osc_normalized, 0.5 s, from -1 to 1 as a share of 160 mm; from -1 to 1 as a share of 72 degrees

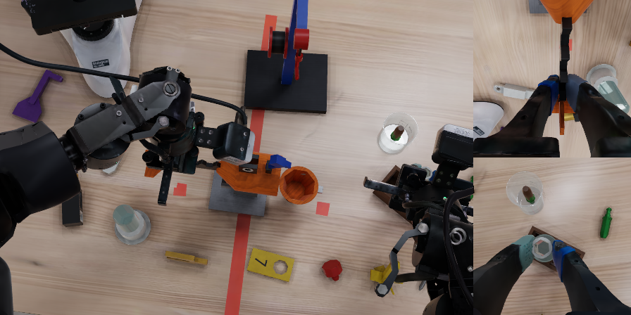R 326 -237 118, 64 -9 -76, -16 -99 -1, 18. L 307 91 108, 0 -1 -100, -100 2 0, 6. Camera 56 -18 910, 31 4 -95, 12 -99 0

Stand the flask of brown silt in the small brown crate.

[0.029, 0.043, -0.011, 0.000, 0.002, 0.027, 1.00, 0.000, 0.000, 0.000, 0.000, 0.000, 0.000, 1.00]
